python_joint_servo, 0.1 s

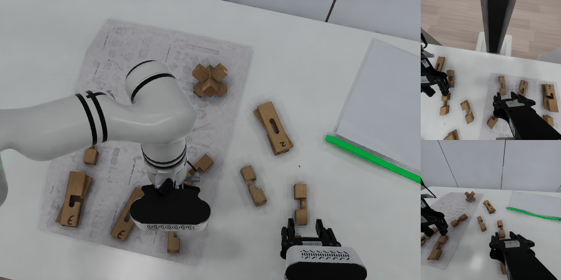R joints 4 101 -155 -104 -29 52 75, 317 -135 51, 69 17 -71, 23 -97 -1, 39. L joints -70 -104 -40 -51 -82 78 300, 291 82 57, -20 -6 -98, -23 97 -1, 39. Camera 157 -17 949, 28 7 -96, 26 -97 0
right.servo_j([0.064, 1.761, -2.713, -1.822, -0.509, 0.906, 1.312])
right.gripper.move(0.039)
left.servo_j([-1.220, -1.823, -0.707, -0.889, -1.436, 1.366, 5.236])
left.gripper.move(0.039)

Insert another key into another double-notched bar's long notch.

right.servo_j([0.065, 1.762, -2.711, -1.818, -0.509, 0.903, 1.308])
right.gripper.move(0.040)
left.servo_j([-1.218, -1.825, -0.705, -0.888, -1.433, 1.363, 5.235])
left.gripper.move(0.040)
